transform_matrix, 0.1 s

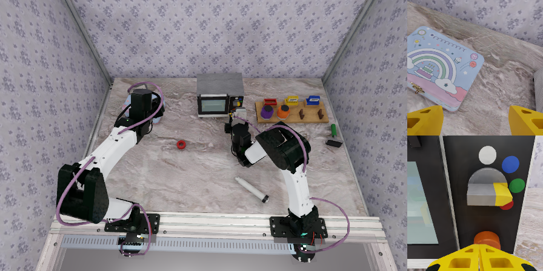R 457 -86 82, 99 6 -10, 6 -100 -3, 0. L 410 256 202, 84 8 -53, 23 -95 22, 50. Camera -167 13 906, 53 4 -85, 3 -100 -2
right matrix: 0.097 0.060 0.993 0.457 -0.027 -0.998 0.063 -0.086 0.995 -0.033 -0.095 0.082; gripper: 0.000
left matrix: 0.486 0.230 0.843 0.410 0.312 -0.947 0.079 0.256 0.816 0.225 -0.532 0.202; gripper: 0.050

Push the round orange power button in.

right matrix: 0.138 0.043 0.989 0.468 0.003 -0.999 0.043 -0.091 0.990 -0.003 -0.138 0.062
left matrix: 0.487 0.230 0.843 0.410 0.311 -0.947 0.079 0.256 0.816 0.224 -0.533 0.202
